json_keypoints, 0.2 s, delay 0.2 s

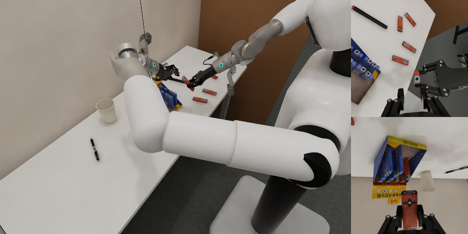R 475 -58 185, 64 43 -64, -49 87 8, 25. L 518 5 245, -6 -75 -65, -65 -47 60, 29. Camera 64 535 750, 44 -51 -74, -77 -64 -1
{"right": {"points": [398.4, -108.7, 261.7, 486.4, -76.9, 183.3, 464.4, -38.2, 187.0]}, "left": {"points": [525.4, 95.7, 323.9, 502.3, -6.3, 260.1, 534.3, 16.6, 230.8]}}

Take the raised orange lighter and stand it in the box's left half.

{"right": {"points": [399.4, -99.0, 270.3, 482.9, -55.3, 195.3, 473.0, -38.0, 197.0]}, "left": {"points": [520.5, 93.5, 328.3, 493.2, -8.8, 266.5, 526.4, 13.3, 235.7]}}
